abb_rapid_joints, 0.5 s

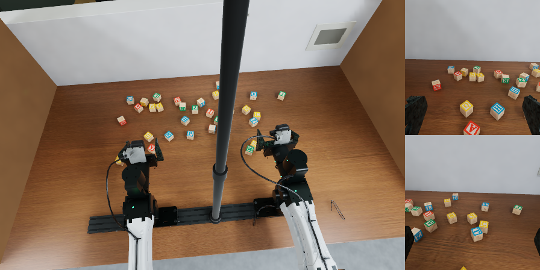R joints 2 2 1 -2 -2 0, 244 -232 205, 100 7 -6, 7 -100 0, 100. L joints 2 -1 0 -4 1 -1, 241 253 196, 100 2 -6, 2 -100 2, 101. Camera -172 47 920, 51 -2 -86, -8 -100 -2
T_ROB_R: MoveAbsJ [2.2,2.1,1.3,-2.4,-2.2,0.2], vmax, fine, tool0;
T_ROB_R: g_MoveTo 100.4;
T_ROB_L: MoveAbsJ [1.8,-1.1,0.5,-4.4,1.3,-1.1], vmax, fine, tool0;
T_ROB_L: g_MoveTo 100.8;

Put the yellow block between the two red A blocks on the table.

T_ROB_R: MoveAbsJ [4.2,15.7,9.1,-9.0,-0.3,7.1], vmax, fine, tool0;
T_ROB_R: g_MoveTo 90.5;
T_ROB_L: MoveAbsJ [2.5,21.8,8.9,-1.0,2.1,6.5], vmax, fine, tool0;
T_ROB_L: g_MoveTo 91.4;
